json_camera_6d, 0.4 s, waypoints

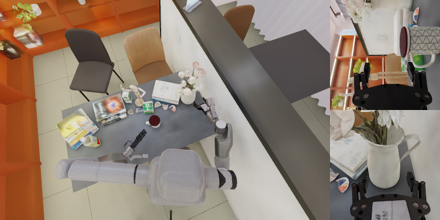R 255 -65 1013, -35 -70 63, 93 -36 12, 70. L -149 160 982, 59 -76 27, 0 33 94, 69. Camera 1124, 0 -34 -94
{"right": {"position": [0.255, -0.065, 1.013], "rotation": [-0.142, -0.622, -0.770, 0.927, -0.356, 0.116], "gripper": 0.070}, "left": {"position": [-0.149, 0.160, 0.982], "rotation": [0.809, 0.555, -0.194, -0.003, 0.334, 0.943], "gripper": 0.069}}

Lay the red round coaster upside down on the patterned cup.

{"done": true}
